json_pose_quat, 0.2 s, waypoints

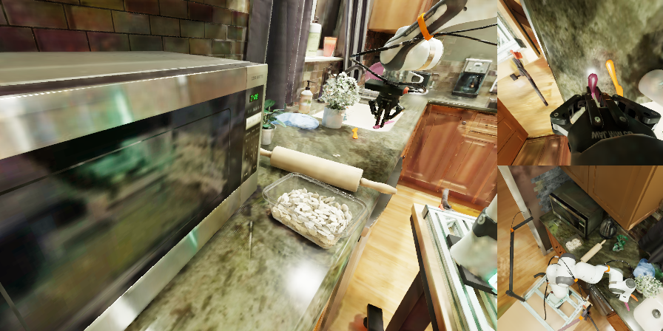R 288 -460 296, -1 -6 -100, 90 -43 2, 17. Camera 386 642 567, 35 -81 -46, -90 -43 7
{"arm": {"position": [0.288, -0.460, 0.296], "rotation": [0.022, 0.846, 0.533, -0.019], "gripper": 0.017}}

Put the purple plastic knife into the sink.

{"arm": {"position": [0.286, -0.550, 0.296], "rotation": [0.051, 0.809, 0.583, -0.061], "gripper": 0.000}}
